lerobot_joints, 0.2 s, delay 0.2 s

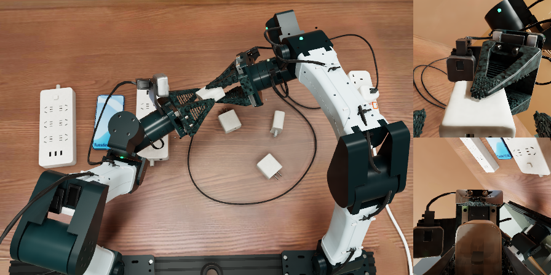R joints 14 116 98 -62 -68 49, 365 -2 215, -16 91 -37, -59 -39 -71, 27. L joints -16 99 31 72 43 -48, 355 26 213, 51 -86 5, -62 -33 71, 78. Camera 47 29 905, 30 -1 -95, -3 -100 0
{"right_j1.pos": 14.2, "right_j2.pos": 116.4, "right_j3.pos": 97.5, "right_j4.pos": -62.0, "right_j5.pos": -68.0, "right_j6.pos": 49.2, "right_grip.pos": 30, "left_j1.pos": -16.1, "left_j2.pos": 98.6, "left_j3.pos": 30.6, "left_j4.pos": 71.6, "left_j5.pos": 42.9, "left_j6.pos": -48.3, "left_grip.pos": 87}

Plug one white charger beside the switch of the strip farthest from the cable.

{"right_j1.pos": 14.2, "right_j2.pos": 116.4, "right_j3.pos": 97.5, "right_j4.pos": -62.0, "right_j5.pos": -68.0, "right_j6.pos": 49.2, "right_grip.pos": 0, "left_j1.pos": -16.1, "left_j2.pos": 98.7, "left_j3.pos": 30.6, "left_j4.pos": 71.5, "left_j5.pos": 42.9, "left_j6.pos": -48.3, "left_grip.pos": 43}
